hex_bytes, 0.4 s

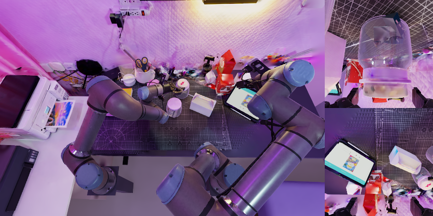R 389 654 467, 2 87 48, -100 1 3, 87. L 106 957 711, 82 33 47, -50 0 87, 87. Camera 1090, -2 88 48, 100 2 0

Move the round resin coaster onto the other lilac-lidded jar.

80080080080080080001B7DC800867800800800009
